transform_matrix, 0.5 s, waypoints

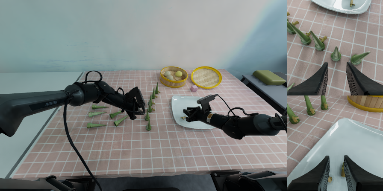R 321 -211 57, 74 33 -58, 41 -91 0, 22. L 296 58 111, 16 -61 -78, -97 -23 -2, 29. Camera 10 49 515, 69 -3 -72, -4 -100 0
right matrix: 0.529 0.409 0.743 0.321 0.239 -0.912 0.332 -0.211 0.814 0.002 -0.581 0.057; gripper: 0.022
left matrix: 0.169 -0.972 0.162 0.296 -0.761 -0.233 -0.606 0.058 0.627 -0.021 -0.779 0.111; gripper: 0.029

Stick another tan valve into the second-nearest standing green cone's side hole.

right matrix: 0.577 0.325 0.749 0.319 0.207 -0.946 0.250 -0.229 0.790 0.011 -0.613 0.042; gripper: 0.023
left matrix: 0.197 -0.969 0.152 0.303 -0.767 -0.249 -0.592 0.053 0.611 0.001 -0.792 0.089
